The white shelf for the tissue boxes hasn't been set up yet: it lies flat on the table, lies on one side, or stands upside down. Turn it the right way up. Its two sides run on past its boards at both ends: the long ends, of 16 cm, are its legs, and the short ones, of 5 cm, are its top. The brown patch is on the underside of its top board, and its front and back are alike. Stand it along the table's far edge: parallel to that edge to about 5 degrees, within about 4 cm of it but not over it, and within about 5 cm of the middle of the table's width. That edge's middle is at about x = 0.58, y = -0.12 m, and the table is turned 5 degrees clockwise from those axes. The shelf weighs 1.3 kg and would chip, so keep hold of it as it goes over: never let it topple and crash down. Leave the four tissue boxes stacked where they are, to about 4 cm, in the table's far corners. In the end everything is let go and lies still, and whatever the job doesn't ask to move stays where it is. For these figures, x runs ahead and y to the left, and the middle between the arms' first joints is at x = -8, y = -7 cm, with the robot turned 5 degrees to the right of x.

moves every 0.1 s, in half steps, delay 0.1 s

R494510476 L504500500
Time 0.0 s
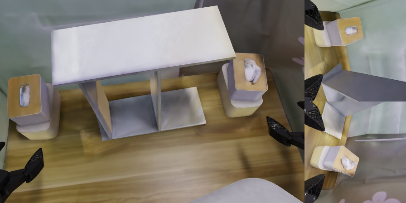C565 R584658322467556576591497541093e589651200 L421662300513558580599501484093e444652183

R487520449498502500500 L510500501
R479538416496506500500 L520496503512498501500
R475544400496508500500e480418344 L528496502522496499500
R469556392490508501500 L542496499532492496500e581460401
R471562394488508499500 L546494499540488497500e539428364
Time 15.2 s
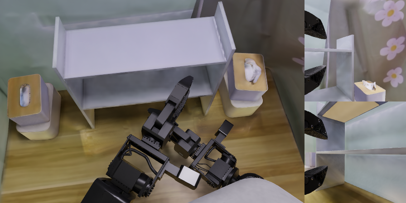C565 R497679326424499565499600501060e605649228 L525636329555499584500600502059e422646226

done
